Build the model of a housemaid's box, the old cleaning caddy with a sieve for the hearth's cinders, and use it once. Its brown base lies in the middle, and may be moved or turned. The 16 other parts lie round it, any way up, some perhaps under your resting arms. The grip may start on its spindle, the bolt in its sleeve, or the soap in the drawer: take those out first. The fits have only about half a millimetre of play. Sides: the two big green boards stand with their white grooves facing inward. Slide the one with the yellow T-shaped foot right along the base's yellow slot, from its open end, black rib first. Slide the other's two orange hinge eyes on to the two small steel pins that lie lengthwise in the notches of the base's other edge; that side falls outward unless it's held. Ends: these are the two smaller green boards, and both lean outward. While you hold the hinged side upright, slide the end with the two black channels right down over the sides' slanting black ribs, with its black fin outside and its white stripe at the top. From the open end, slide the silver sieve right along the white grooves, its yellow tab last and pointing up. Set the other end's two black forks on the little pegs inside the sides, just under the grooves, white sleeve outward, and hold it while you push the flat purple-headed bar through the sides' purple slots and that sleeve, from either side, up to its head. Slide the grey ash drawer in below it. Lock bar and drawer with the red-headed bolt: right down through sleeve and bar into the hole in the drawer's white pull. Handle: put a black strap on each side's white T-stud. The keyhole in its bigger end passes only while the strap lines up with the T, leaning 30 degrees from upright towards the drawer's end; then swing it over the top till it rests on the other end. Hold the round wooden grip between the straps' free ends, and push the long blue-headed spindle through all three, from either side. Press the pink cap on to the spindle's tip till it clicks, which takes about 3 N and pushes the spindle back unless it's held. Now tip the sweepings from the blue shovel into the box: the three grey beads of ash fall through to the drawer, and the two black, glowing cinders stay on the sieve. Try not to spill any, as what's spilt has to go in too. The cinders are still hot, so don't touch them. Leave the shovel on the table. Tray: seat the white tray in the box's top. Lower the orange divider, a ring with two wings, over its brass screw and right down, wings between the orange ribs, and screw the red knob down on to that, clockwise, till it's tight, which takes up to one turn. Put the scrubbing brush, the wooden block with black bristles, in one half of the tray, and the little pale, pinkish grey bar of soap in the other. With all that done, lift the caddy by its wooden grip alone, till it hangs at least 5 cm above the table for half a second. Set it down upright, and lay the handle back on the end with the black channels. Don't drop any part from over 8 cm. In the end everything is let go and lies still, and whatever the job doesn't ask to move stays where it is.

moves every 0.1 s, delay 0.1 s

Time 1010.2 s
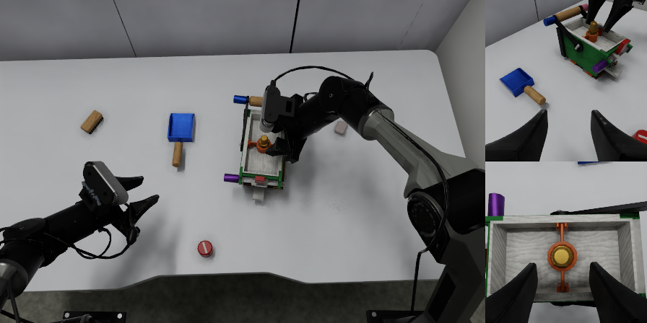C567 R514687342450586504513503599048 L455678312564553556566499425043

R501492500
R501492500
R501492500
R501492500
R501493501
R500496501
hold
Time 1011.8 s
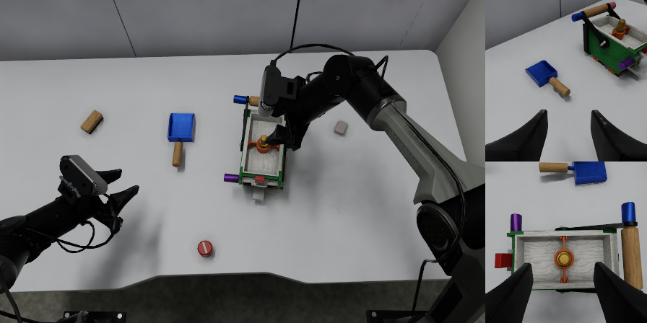C567 R513670341450586505512501599057 L444677317557554563574499433043

R473500472499497499500 L470493511501492500500
R470507470499497499500 L469493510501492500500
R470511468500497500500 L479494507501495500500
R471512468501497500500 L490495505
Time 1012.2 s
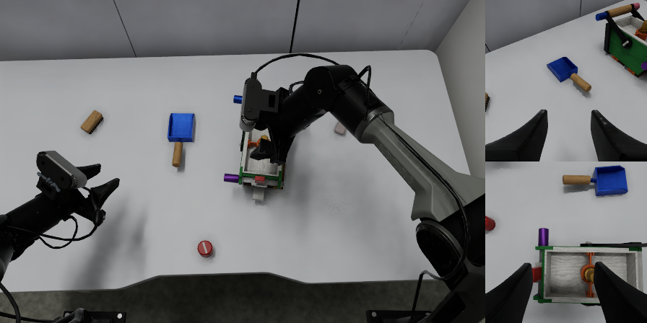C567 R505669331451587501509503600057 L434676320551553568580500440043

R473512469 L497496504
R474512467501497500500 L498496503
R475512466501497501500 L498496503
R477512466501497501500 L498496503
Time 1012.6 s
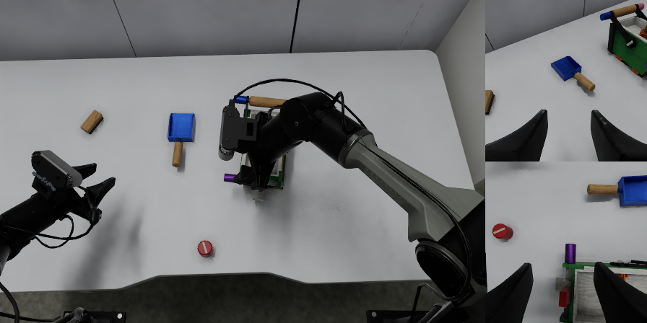C567 R497672320452588499505503600057 L433676320550553568581500441043

R479512464501497501500 L498496504
R480512463501497501500 L498496504
R481511463501497500500 L498496503
R483513462501497500500 L499497502
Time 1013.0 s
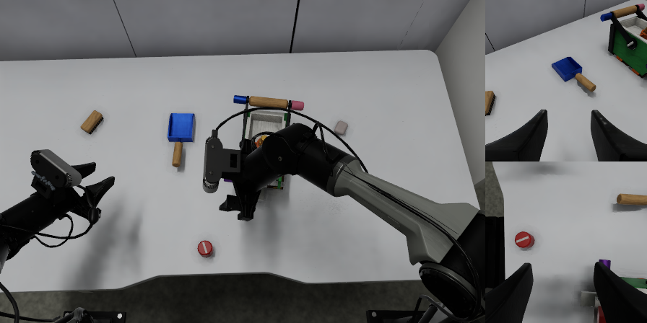C567 R490676306452588497500503600057 L433676320550553568581500441043

R485515461501497501500 L499497502
R487516463501496501500 L499497502
R489524470501497502500 L499497502
R489531477501497502500 L499497502
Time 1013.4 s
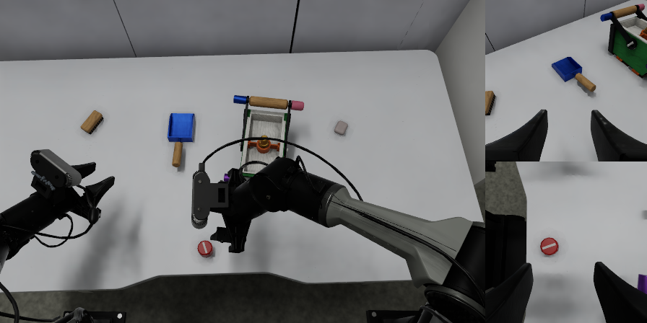C567 R486681295452588496496503600057 L433676320550553568581500441043

R490534482 L499497502
R492527488 L499498502
R496526493 L500498501
R498525497
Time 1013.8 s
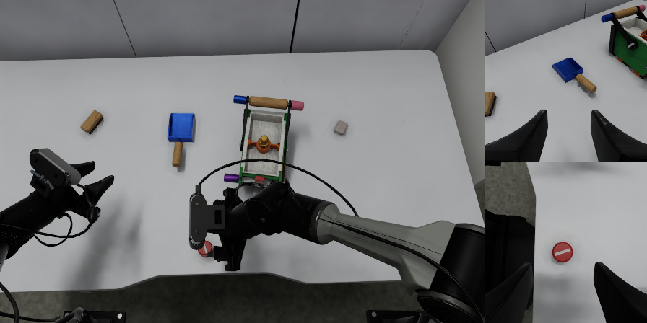C567 R484689290451587495495502600057 L432675321550553568581500441043

R499526498
R500524499
R501520500
R501517500
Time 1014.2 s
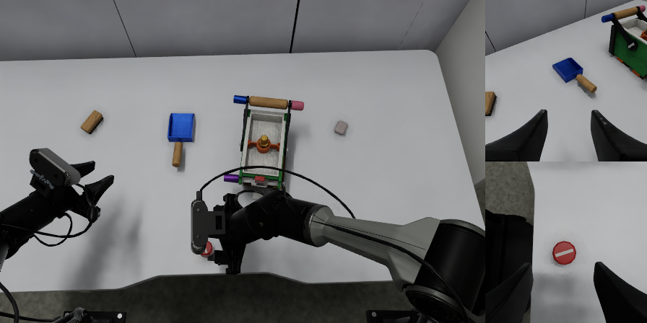C567 R484695290451587495494502600057 L432675321550553568581500441043

R501516500
R501516500500501499500
R501516501
R502516501
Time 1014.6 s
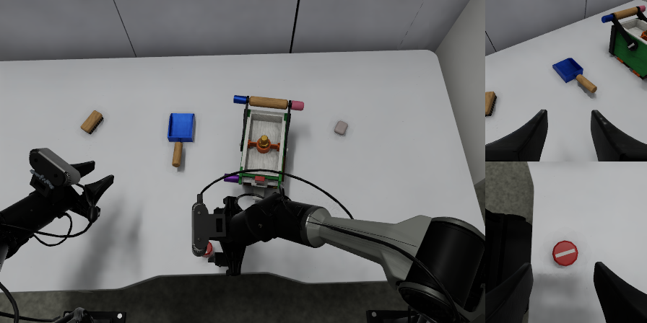C567 R484698289451587495494502600057 L432675321550553568581500441043

R502513500
R502510500
R502508501
R502507501
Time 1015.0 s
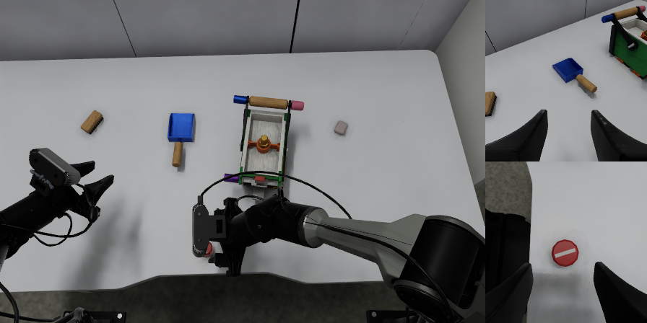C567 R484699289451587495494502600057 L432675321550553569581500441043

R502507501
R502507500
R502507500
R502507500
R502507500
R502507500
R501506500
R500504500
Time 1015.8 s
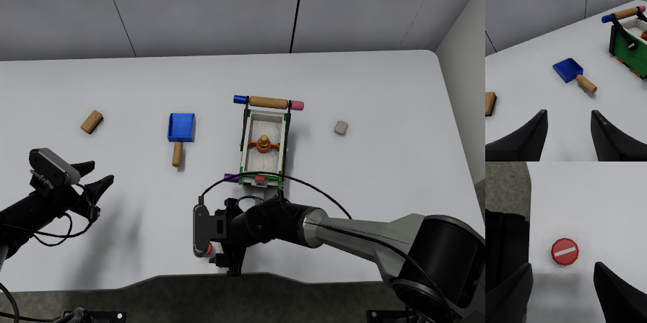C567 R484700289451587495494502600057 L432675321550553569581500441043

R500502500
hold
hold
R495509500
R491514500
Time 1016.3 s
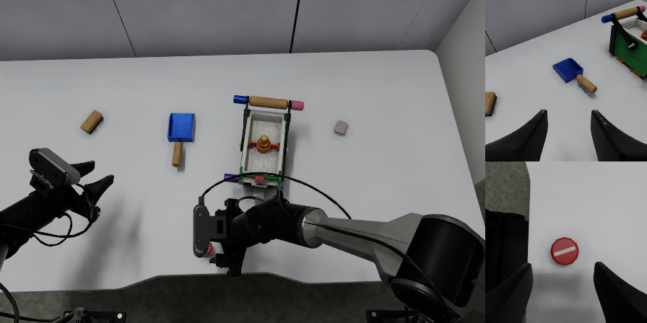C567 R484701290451587495495502600057 L432675321550553569581500441043

R489516500
R487512500502499501500
R487509500
R488506500
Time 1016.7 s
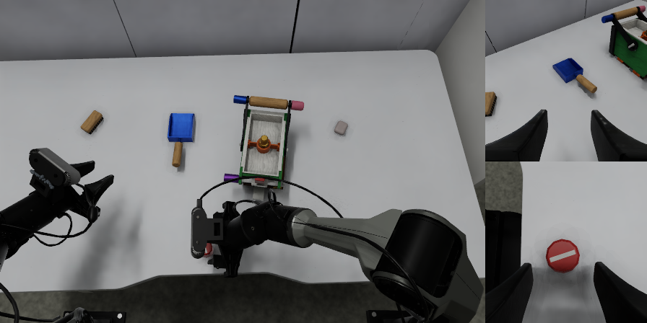C567 R483707290452588496495502600057 L432675321550553569581500441043

R490505500
R492502499
R492502499
R491503499
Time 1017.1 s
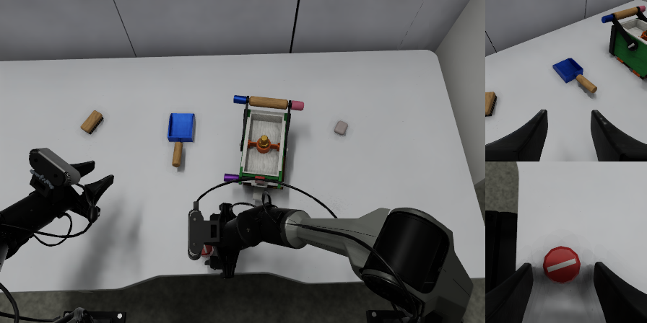C567 R481709290452588496495502600057 L432675321550553569581500441043

R490504499
R492502499
R493500499
R494498499
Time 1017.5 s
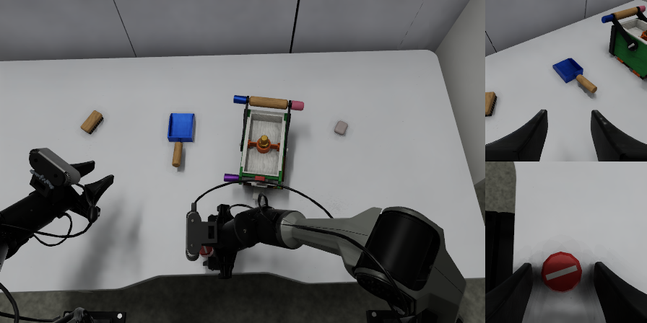C567 R480711290452588496495502600057 L432675321550553569581500441043

R495497499
R495497499
R495497499
R495497499
R495497499
R495497499
R496498499
R498498499
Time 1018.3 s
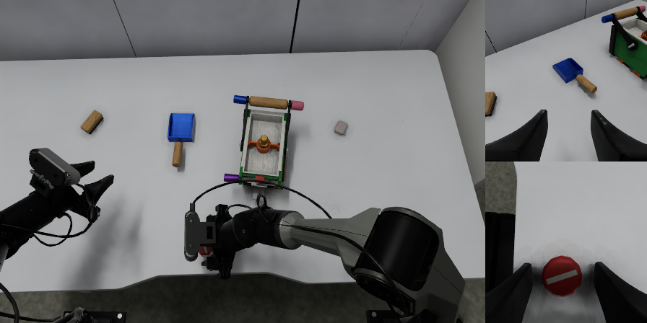C567 R479711290452587496495501600057 L432675321550553569581500441043

hold
hold
hold
R499500500500500500460
R499500500500500500460
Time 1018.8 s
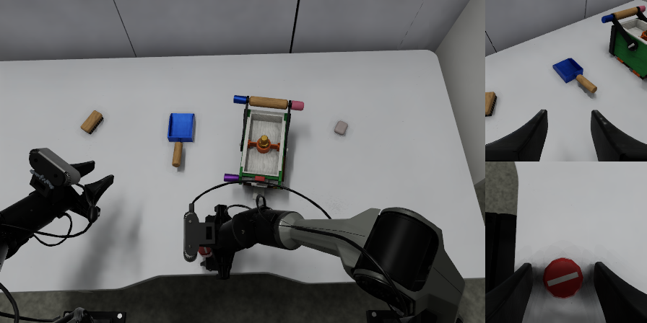C567 R479711290451587496494501600050 L432675321550553569581500441043

R500500500500500500460
R500500500500501500469
R500500500500500500469
R500500500500500500469
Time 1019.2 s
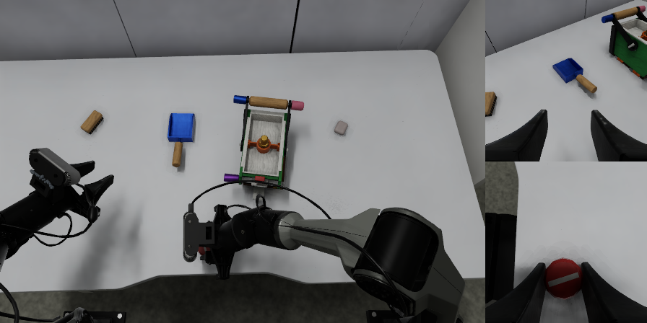C567 R479711290451587496494501600032 L432675321550553569581500441043

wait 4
R501486500
R501472500
R501452502
R502439503499500500490
R506448515499502499490
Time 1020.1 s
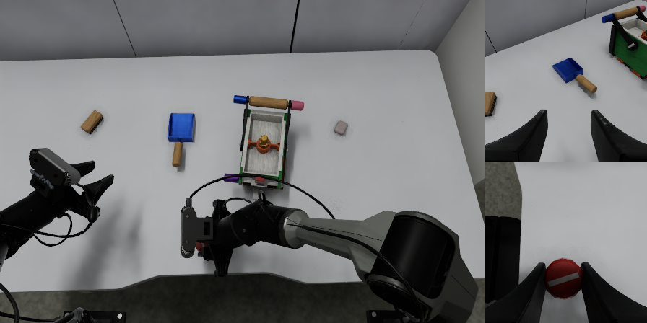C567 R478702291450587497495500600032 L432675321550553569581500441043

R510462527499503499490
R512473537500504499490
R511482529500503499490
R512483529500502499490
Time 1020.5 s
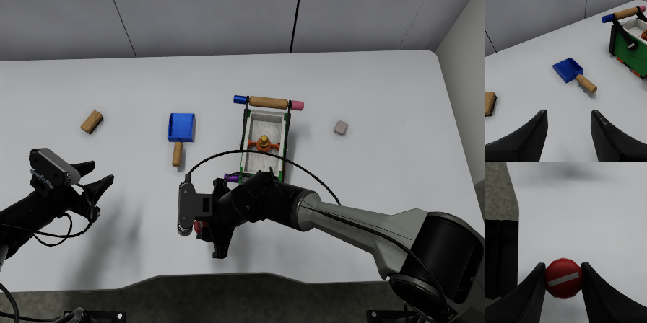C567 R479690298451587497498502600032 L432675321550553569581500441043

R515484532500502499490
R517482537500503499490
R515488529
R517489528
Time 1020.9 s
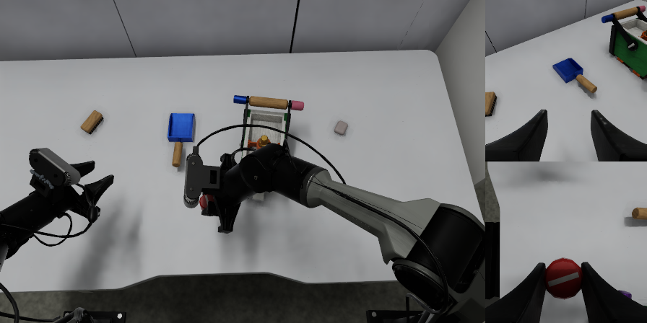C567 R482684308450587499501502600032 L432675321550553569581500441043

R520489530500502498490
R522486534
R519489527
R521490526500502499490
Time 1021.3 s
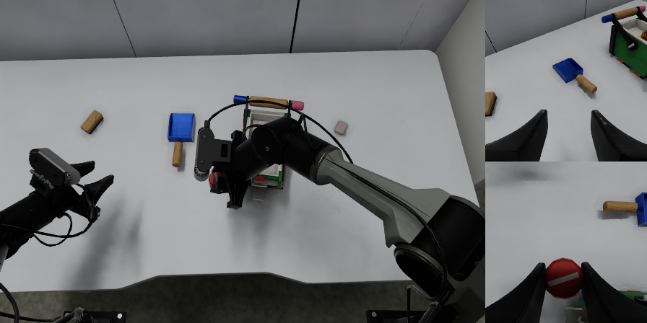C567 R487679318450587500504502600032 L432675321550553569581500441043

R524489527
R527486531500502498490
R522489524
R524489522499502498490
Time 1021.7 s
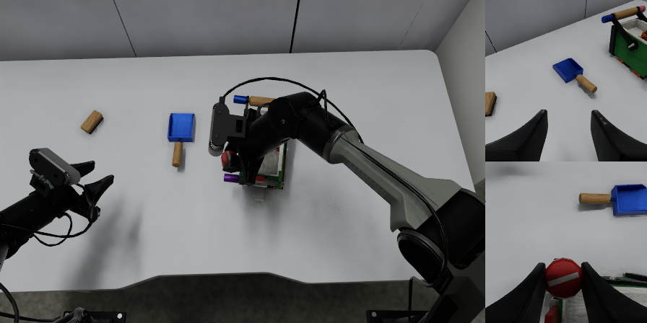C567 R493675327450587502506501600032 L432675321550553569581500441043

R528489524500502498490
R531486526500502498490
R526490522
R526498519500502498490
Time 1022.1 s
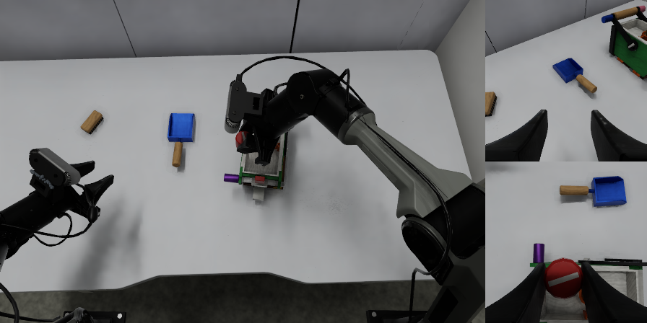C567 R501671335450587504509501600032 L432675321550553569581500441043

R526505517
R525507516499501498490
R522506514
R513508508
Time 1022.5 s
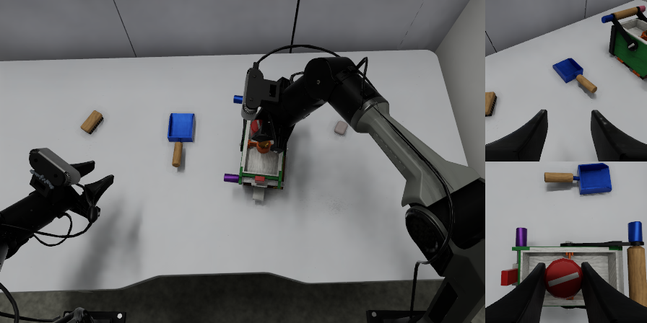C567 R508671341452587505511500599032 L432675321550553569581500441043

R507511503
R503512501
R502513500
R502512500
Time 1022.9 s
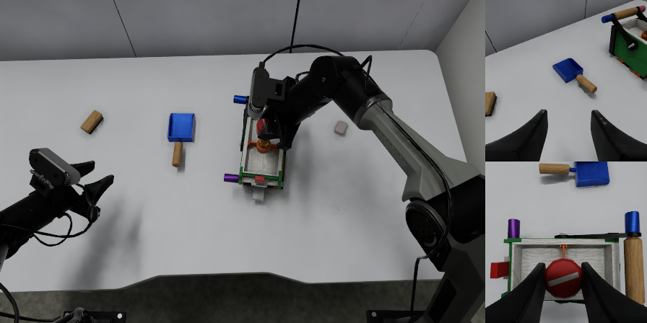C567 R510674342452588505511500599032 L432675321550553569581500441043

R502512501
R502511501
R502510501
R502507500
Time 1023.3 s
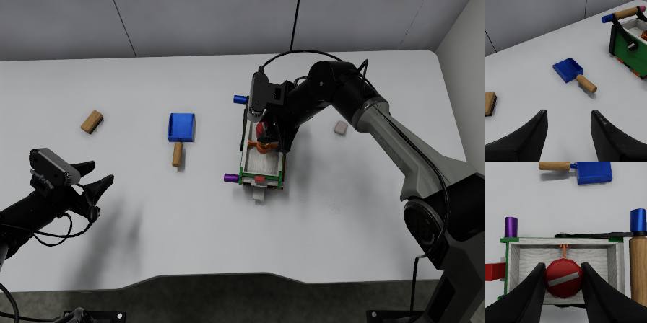C567 R509677342452588505510500599032 L432675321550553569581500441043

R503505501
R503503501
R502503500
R503503500
R503503501
R503502500
R502502501
R502502501
R503502501
R503502501
R502502501
R503501501
R503502501500502502490
R503503501501502503490
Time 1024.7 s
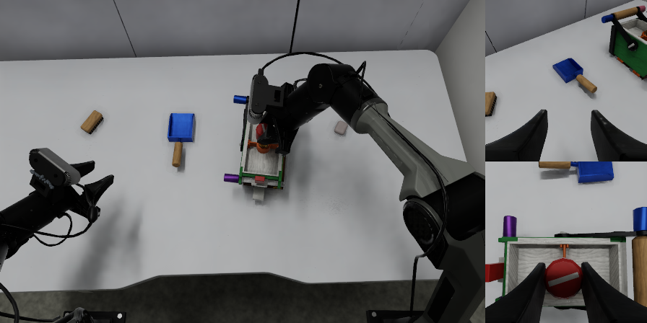C567 R509678342452588505510501599032 L432675321550553569581500441043

R503502501501502503490
R503499501
R503496501
R503496501
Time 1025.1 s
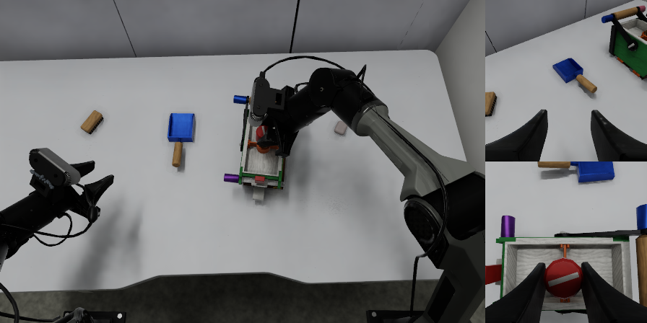C567 R509680342450587505511501599032 L432675321550553569581500441043

R503496501
R503496501
R503496501
R503496501
R503497501
R502497501
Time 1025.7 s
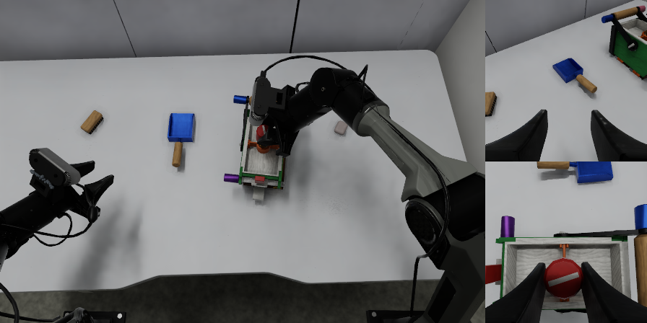C567 R510680342450586505512500599032 L432675321550553569581500441043

R502498501
R502498501
R502497501
R502497501
R502498501
R502497501
R502497500
R502497500
R502498500
R502498501
R502498501
R502499501
R502501501
R501502501
R501503500499501500490
R501503500
R501504500
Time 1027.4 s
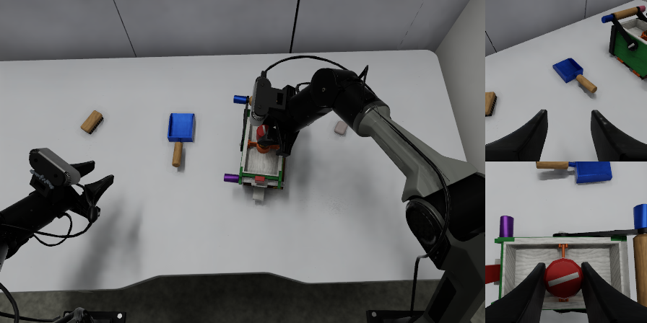C567 R510680342450586506512500599032 L432675321550553569581500441043

R501505500
R501507500
R501507499499500499490
R501508499
R501508499
R501508500
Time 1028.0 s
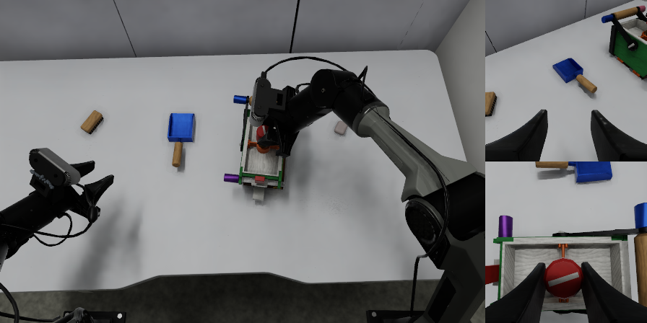C567 R510681342450586506512500599032 L432675321550553569581500441043

R501507500
R502506500
R502505500
R502505499
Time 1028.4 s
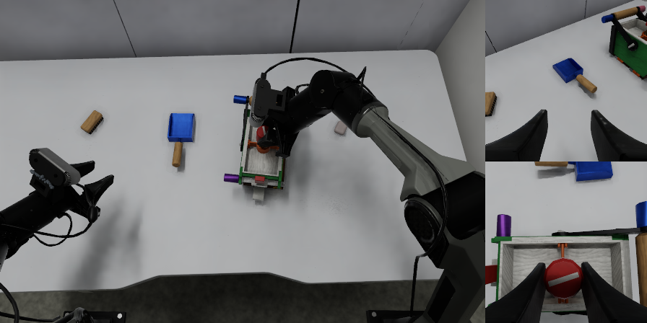C567 R510682342450586506512500599032 L432675321550553569581500441043

R501504499
R502504499
R502504500
R502504500
R501504500
R501504500
R501504500
R501504500
R501504500
R501503500
R501502500
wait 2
R501504500
R502507500
R501508500
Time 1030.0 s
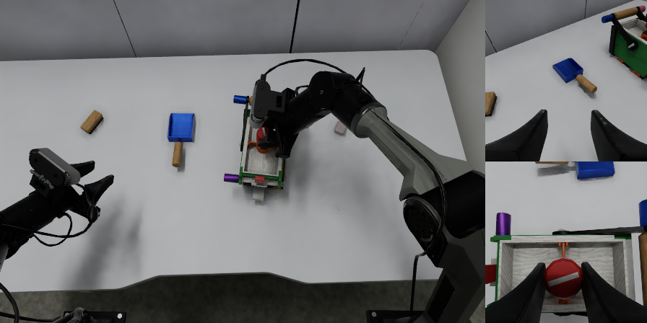C567 R510683342451587505512501599032 L432675321550553569581500441043

R501508501
R501507501
R501507501
R500505500
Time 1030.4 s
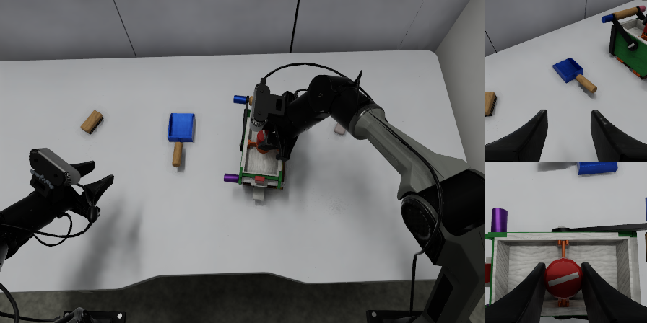C567 R510686342451587505511500599032 L432675321550553569581500441043

R500502500
R501502500
R501502500
R501503500
R501503500
R501502500
R501502500
R501503500
R501503500
R501502500
R501502500
R501503500
R501502500499509500490
R500502500499516500490
